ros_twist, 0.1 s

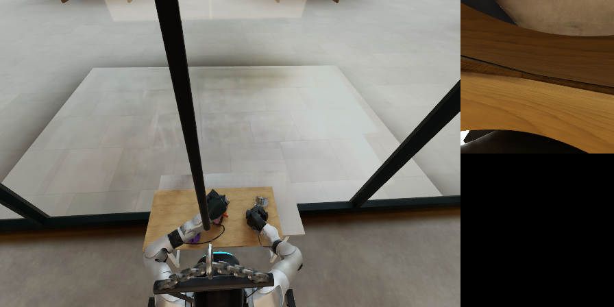R 390 -193 98, 85 -35 -39, 31 93 -17, 20, tips -25 65 124, -25 92 122, -58 39 54. L 388 28 246, 89 24 -38, 27 -96 1, 19, tips 13 67 124, 11 88 122, 46 35 50. Camera -75 -17 1056, 66 -4 -75, -5 -100 1

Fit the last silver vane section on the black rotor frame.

right_twist: {linear: {x: 0.000, y: 0.000, z: 0.000}, angular: {x: 0.00, y: -0.02, z: 0.01}}
right_gripper: {position: 0.023}
right_thumb: {thumb_x: 0.000, thumb_y: 0.000, thumb_z: 0.000}
right_index: {index_x: 0.000, index_y: 0.000, index_z: 0.000}
right_middle: {middle_x: 0.000, middle_y: 0.000, middle_z: 0.000}
left_twist: {linear: {x: 0.001, y: 0.001, z: 0.045}, angular: {x: 0.02, y: 0.04, z: 0.01}}
left_gripper: {position: 0.026}
left_thumb: {thumb_x: 0.000, thumb_y: 0.000, thumb_z: 0.000}
left_index: {index_x: 0.000, index_y: 0.000, index_z: 0.000}
left_middle: {middle_x: 0.000, middle_y: 0.000, middle_z: 0.000}
